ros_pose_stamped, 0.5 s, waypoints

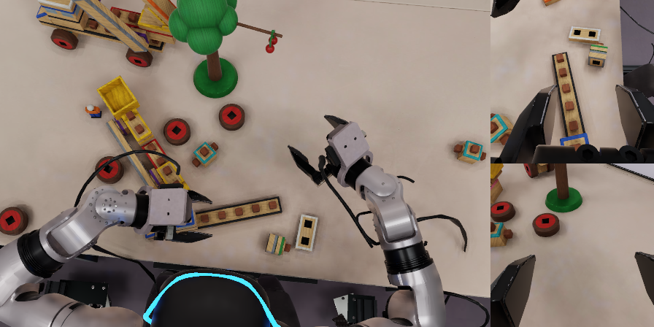R 361 -122 109, 65 65 -38, 71 -71 0, 80. L 194 42 147, 7 -81 -59, -100 -5 -5, 48. Camera 75 -31 917, 27 2 -96, 9 -100 0
right_pose: {position: {x: 0.3610, y: -0.1217, z: 0.1095}, orientation: {x: -0.768, y: -0.317, z: -0.514, w: 0.213}}
right_gripper: {position: 0.0803}
left_pose: {position: {x: 0.1936, y: 0.0418, z: 0.1470}, orientation: {x: 0.637, y: -0.623, z: 0.344, w: 0.296}}
left_gripper: {position: 0.0482}

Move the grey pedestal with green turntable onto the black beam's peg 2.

right_pose: {position: {x: 0.3608, y: -0.1214, z: 0.1093}, orientation: {x: -0.768, y: -0.317, z: -0.513, w: 0.213}}
right_gripper: {position: 0.0811}
left_pose: {position: {x: 0.1818, y: -0.0188, z: 0.0988}, orientation: {x: 0.604, y: -0.693, z: 0.261, w: 0.295}}
left_gripper: {position: 0.0492}
